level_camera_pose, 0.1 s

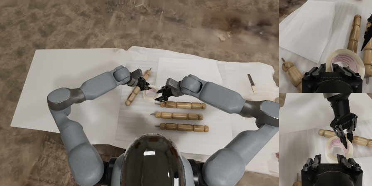R 39 1074 448, -55 82 17, 29 0 96, 46. L 3 1137 542, 55 82 14, 24 0 -97, 20. Camera 1277, -6 91 40, 100 6 0
R510769362445582517529500596046 L501784386555582514524500403020

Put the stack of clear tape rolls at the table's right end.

R510769362445582516529500596046 L501784386555582514523501403001
